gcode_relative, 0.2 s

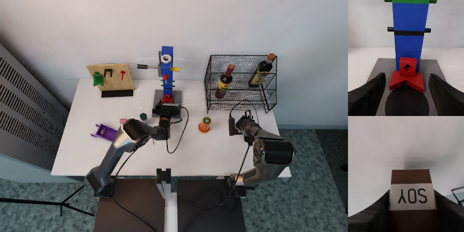R 251 -419 63, 15 -50 -85, 98 -2 19, 50. L 438 23 61, 96 -6 -26, -7 -100 0, 60. Camera -110 0 965, 46 -2 -89, 0 -100 2

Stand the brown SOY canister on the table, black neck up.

T1 G91 G1 X0.8 Y-8.2 Z-0.1 A-1.8 B2.0 C-0.2 S36.3
T2 G91 G1 X0.0 Y0.0 Z0.0 A0.0 B0.0 C0.0 S59.7
